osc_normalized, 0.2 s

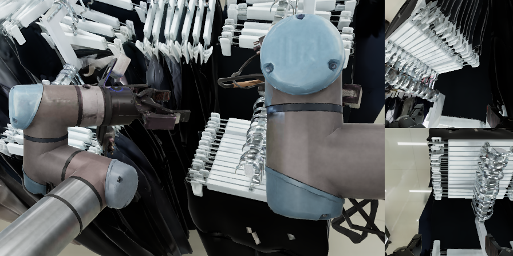R 409 -61 1364, 57 0 -82, 0 100 0, 88. L 411 199 1284, 59 -62 -52, 63 76 -18, 87. Camera -37 -91 1860, 53 33 -78, 33 -93 -17

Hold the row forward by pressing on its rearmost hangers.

done
